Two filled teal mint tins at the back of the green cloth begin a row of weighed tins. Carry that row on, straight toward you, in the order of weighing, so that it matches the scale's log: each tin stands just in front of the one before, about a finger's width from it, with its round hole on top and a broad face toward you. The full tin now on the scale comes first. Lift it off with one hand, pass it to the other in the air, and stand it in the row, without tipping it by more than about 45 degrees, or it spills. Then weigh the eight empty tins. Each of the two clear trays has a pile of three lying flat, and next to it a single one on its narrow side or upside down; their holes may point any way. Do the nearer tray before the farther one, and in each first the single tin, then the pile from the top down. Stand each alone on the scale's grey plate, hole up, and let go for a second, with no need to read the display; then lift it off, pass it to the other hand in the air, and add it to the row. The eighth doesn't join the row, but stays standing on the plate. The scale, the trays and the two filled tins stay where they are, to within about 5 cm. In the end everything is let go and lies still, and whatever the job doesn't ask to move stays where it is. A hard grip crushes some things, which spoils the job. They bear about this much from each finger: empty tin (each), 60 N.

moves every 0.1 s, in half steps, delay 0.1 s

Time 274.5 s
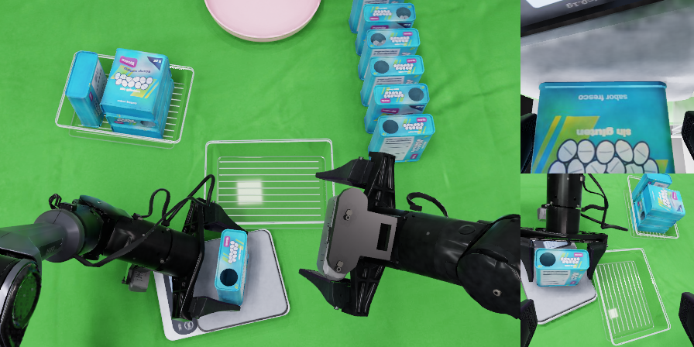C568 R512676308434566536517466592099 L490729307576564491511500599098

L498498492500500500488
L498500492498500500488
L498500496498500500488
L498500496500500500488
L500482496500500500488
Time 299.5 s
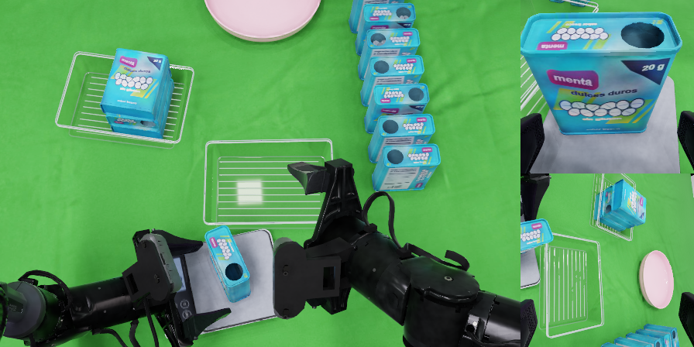C568 R507676312448562560498430571099 L482726305578551535541500409093

L541524524
L525514517
L511506511
L502500506502496500494
L500498504502498500494
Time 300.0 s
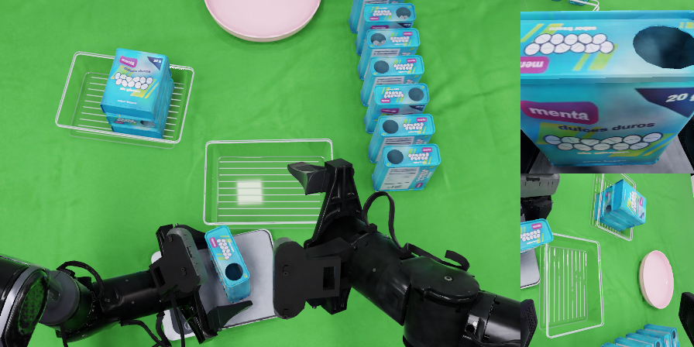C568 R507676312448562560498430571099 L488730308578551536542500409092

L500498504502498500488
L500500502500498500488
L500498500500500500488
L500500500500500500491
L500484500500500500494
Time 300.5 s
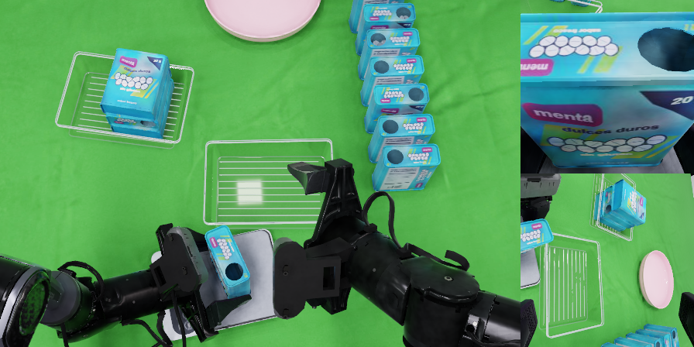C568 R507676312448562560498430571099 L488730309578551537543501409081

L500466498500500500494
L512440493510512501504
L525424483518526505500
L536418504537538512500
L538418532553542519500
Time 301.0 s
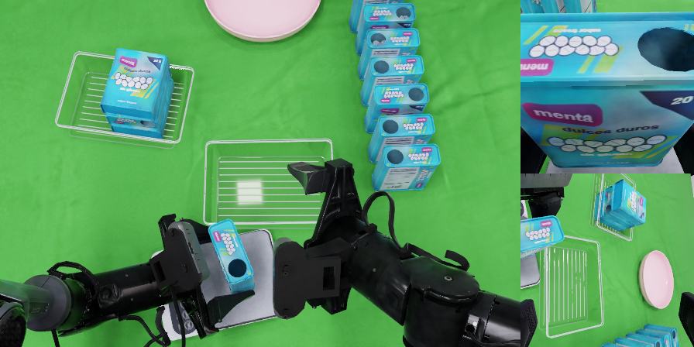C568 R507676312448562560498430571099 L491720309581548535536508407081

R500502502 L536422574565538524500
R500504502 L534424604573532522500
R495518516496502502500 L532430598569530518500
R490532529492504504500 L531438580561528514500
R490534529492504504500 L523456549543522513500
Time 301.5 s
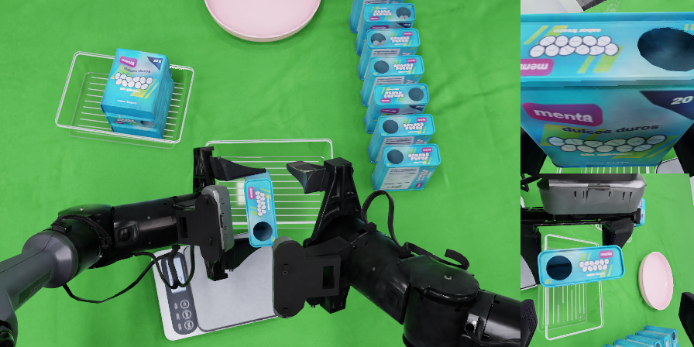C568 R506676313448561559499430571099 L499703326585540534509552415081

R493532522492504502500 L516468531533518510500
R497522510494504500500 L507484514518510507500
R500516506494502500500 L502496508508504504500
R502512504
R502512502
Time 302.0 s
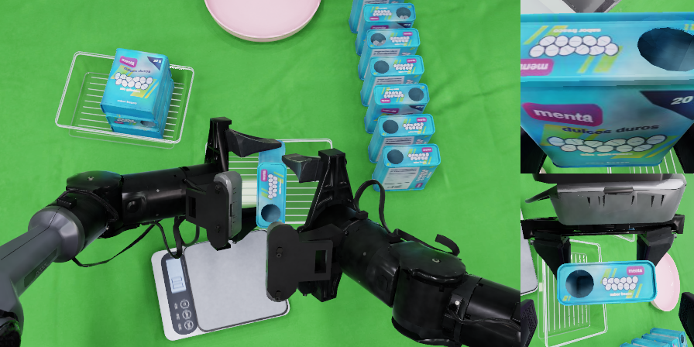C568 R505679316448562558501432573099 L502697331587538532499567425081

R500510502
R500510502
R500510502
R500506502
R500504500
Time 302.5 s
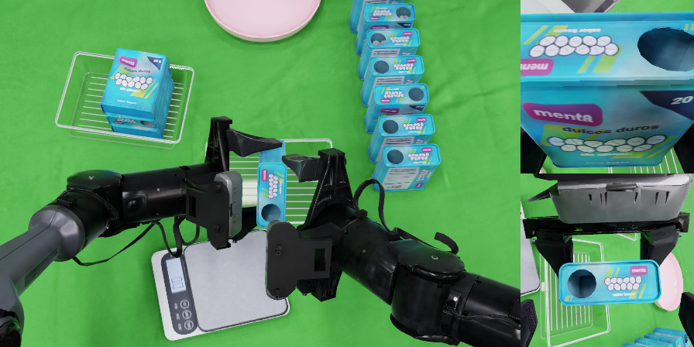C568 R505680316448563558501433574099 L502697331587538532498567426081

hold
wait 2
R496506508500502498500
R489512517
R480520527
R476522531
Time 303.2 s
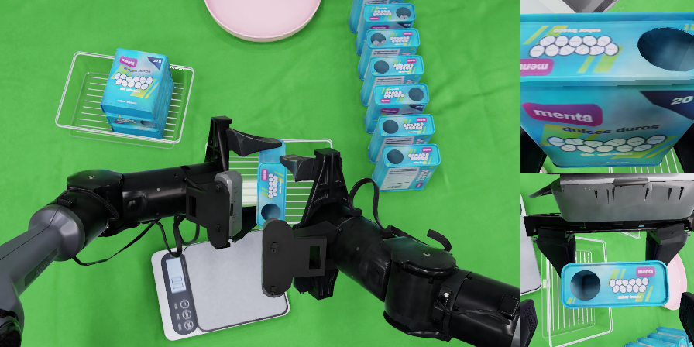C568 R504683317449564557500433575099 L502697331586539532498567426081

R476520529
R478516527
R485506517
R491498510
R496492504504500502494
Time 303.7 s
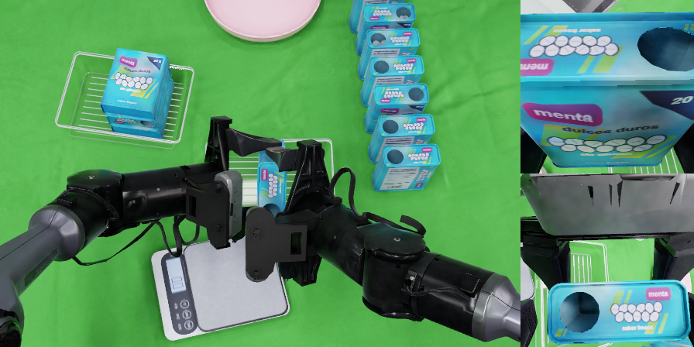C568 R500688322450565557500433575099 L502697331586539532498567426081

R498492504504500500494
R498492504502500500488
R498494502502500500488
R500498500500500500488
R502500500500500500488
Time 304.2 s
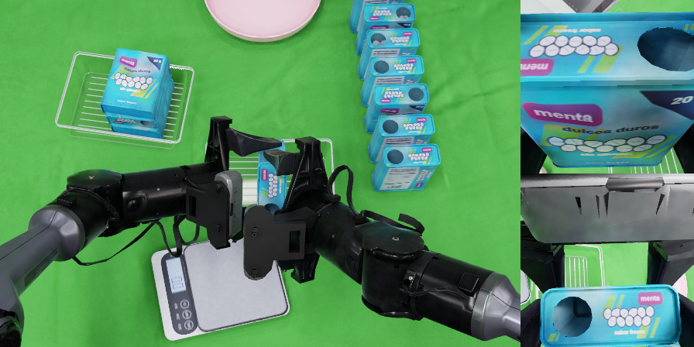C568 R500687322449563558500432574082 L502697332586539532498567426081

R502500500500500500491 L500500498500500500519
R502500500500500500494 L500500498500500500519
R502500500500500500494 L482492491500502500512
R502500500500500500504 L467486484
R506504502498504502500 L447478479500500500500
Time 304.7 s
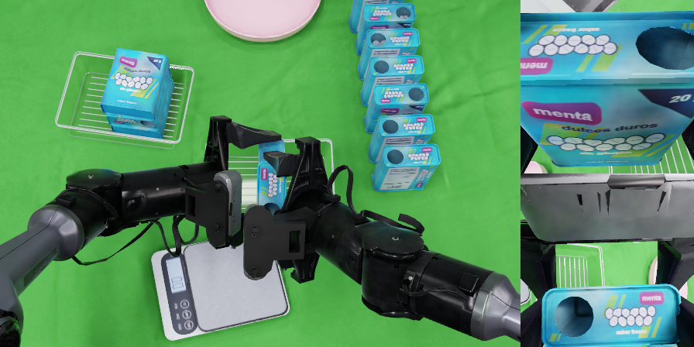C568 R500687322449563558500432574080 L501697332586539532498567426099

R512506505494508502500 L435472476498498498500
R536512508483524509500 L441492523488474495500
R558518509475538513500 L450512569480452493500
R586524509465556518500 L450530609474432492500
R604526506459566520500 L442540633472420494500
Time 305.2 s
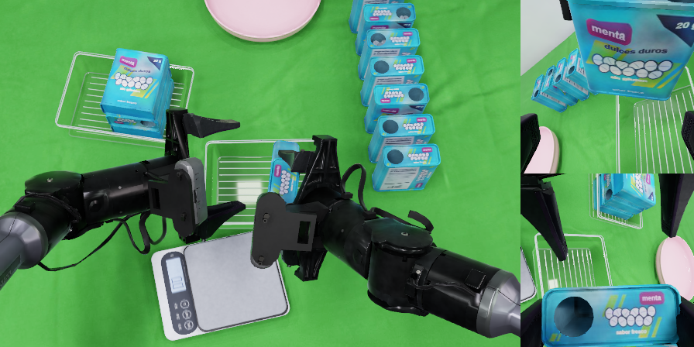C568 R505689324453566559513439578080 L489696337580540544511563423099

R616530501455572521500 L438540635472416496500
R618536497455574521500 L434538628472416496500
R618544497457574520500 L433534614472418498500
R616552501459576518500 L434532604470420498500
R610558510465578518500 L441526585464422498500
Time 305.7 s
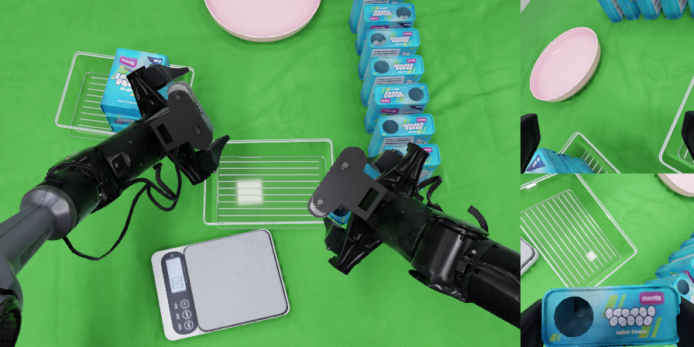C568 R527695324472578556559467574080 L475704362545551573554549432099

R603562518471580518500 L446520571458424498500
R593566527477582521500 L453514549450430493500
R584574533481582523500 L456510532445436489500
R566578534489574523500 L449510511439444484500
R550576535493564522500 L438510500435448480500
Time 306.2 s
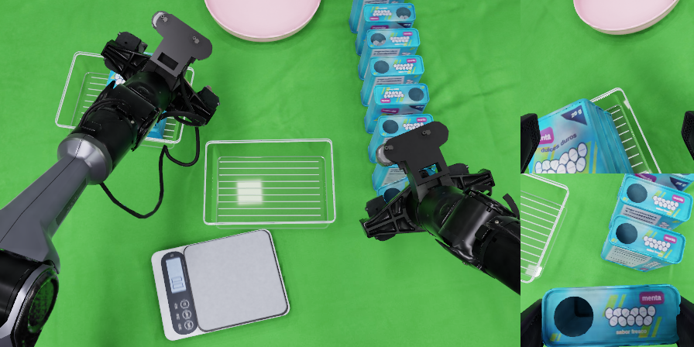C568 R546708329492585552594489532080 L464707376508573568585531457099

R528564528497542516500 L422518491439454478500
R515552519499524510500 L411524485445458477500
R506532508500510504500 L429526480457470481500
R502518502 L453522479469480484500
R502508498 L481512487482490491500
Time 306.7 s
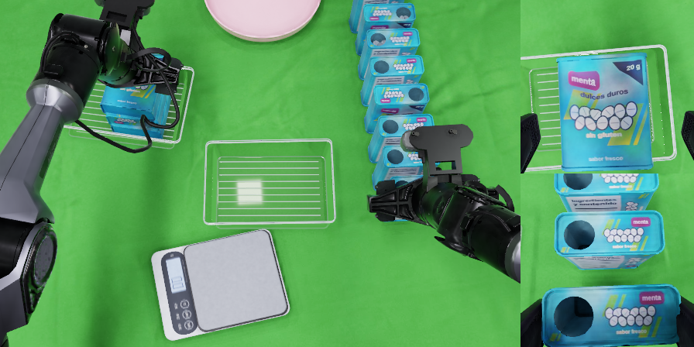C568 R551718334498586552600498507080 L449710374502592539598506481099

R502506498 L500504492492498494500
R504506498 L506498496
R502506498 L506496498
R502506496 L504496498
R502504496 L502496498
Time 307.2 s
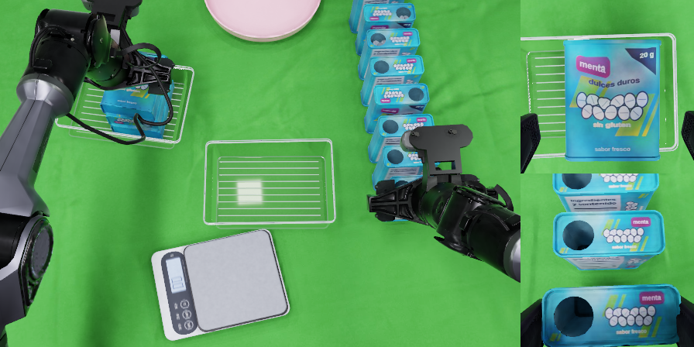C568 R551719334498586551600498507080 L447712373504594534599502484099

L502496500
L502496500
hold
hold
hold
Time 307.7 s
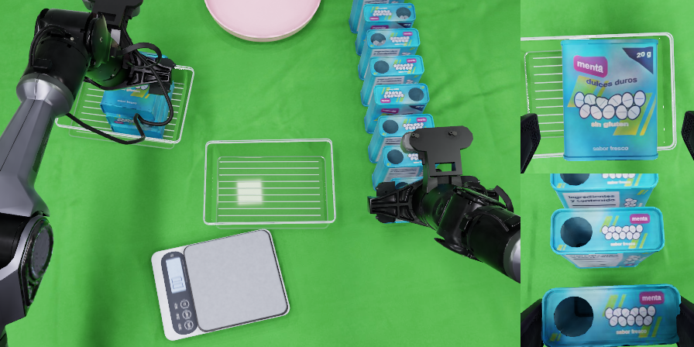C568 R551719333498586551600498508080 L448711373504594533599501483099

R500506502 L502514506
R500510502 L505530512
R500514504 L505548518
R500514504502500500500 L507560524
R500514506 L507550524
R500512506 L507538522
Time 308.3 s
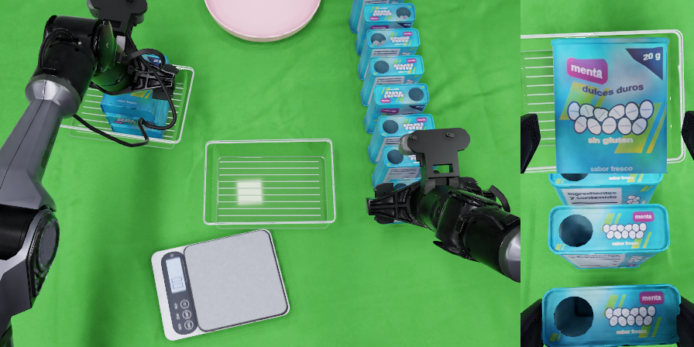C568 R551721334498586551600498508080 L448719374504595532599501483099

R500512504 L505520516
R500510504502500500500 L505508512
R502508502 L505502510
R502504502 L504500508
R502502500500500500520 L504500508502500500494
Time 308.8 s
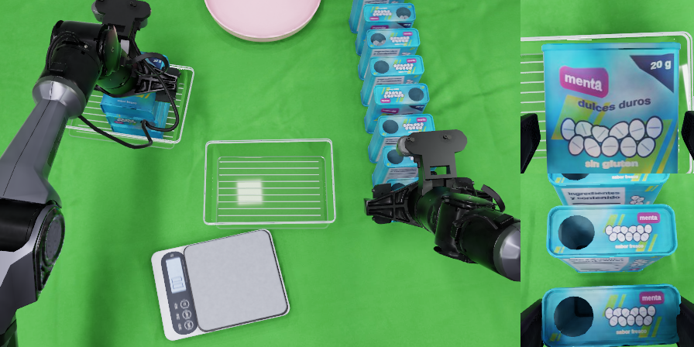C568 R551723335497585553600498508080 L448722376504595532599501483099

R502502498500502500520 L504500508502500500494
R504502498500502500512 L504502506502500500488
L504502500500500500488
L502502500500500500488
L502502500500500500488
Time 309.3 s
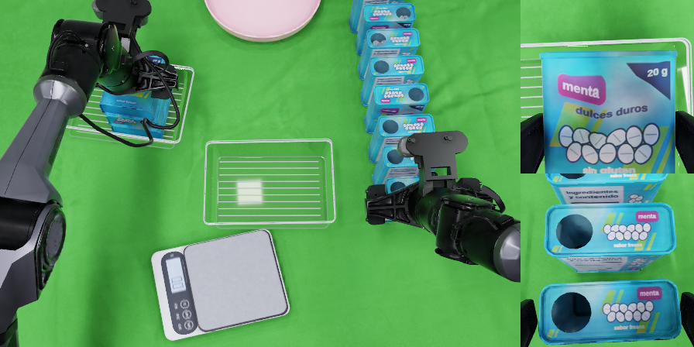C568 R551723335497585553600498508099 L448722377504594533599501483083

L502502500500500500491
L502502500500500500494
R500488492 L500480498500500500494
R501474484 L500456498500500500504
R500450470 L539442492514504497500
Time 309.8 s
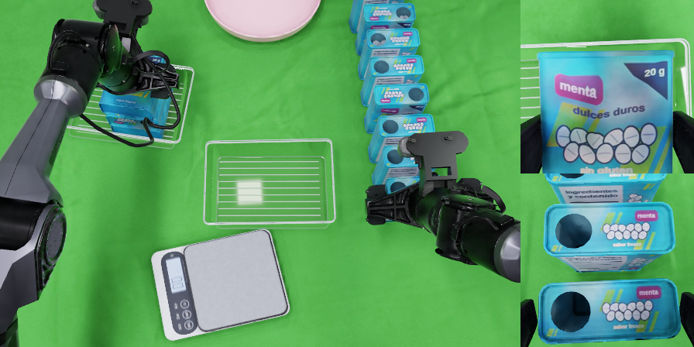C568 R551723334497585553600499508099 L449721377504594533599501483081

R500432460 L577434482530508494500
R474416458494486504500 L610430466547514491500
R450410461488476507500 L623428459555518487500
R409398477483458517500 L620426441559524485500
R383388487483448525500 L612424428561528482500
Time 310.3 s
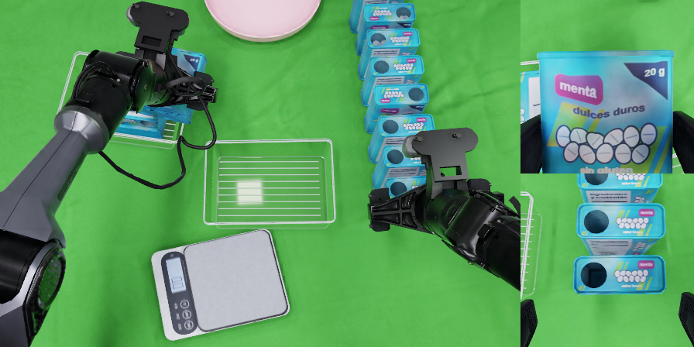C568 R547709328492587549599501514099 L467711371513584553597500475081

R368382492482436535500 L607428410563536480500
R362380490482432541500 L606432396564540476500
R370394490481430549494 L599438384564546476500
R378404489481432553494 L596440373562548474500
R402424494485442551488 L577444376558546475500
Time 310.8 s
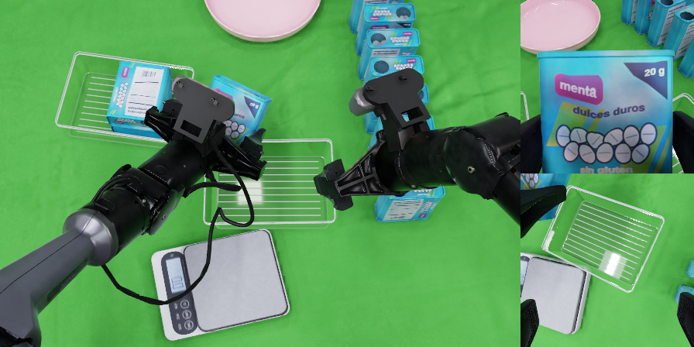C568 R523687328453584527581529550095 L489701350541554574587502450081

R420436499489452547488 L559446383551540477500
R448456501494468536488 L537452410541528482500
R466468502498480526488 L524458429531520486500
R480476499501488514488 L510470461521512491500
R488482499502494508488 L503480480512506495500
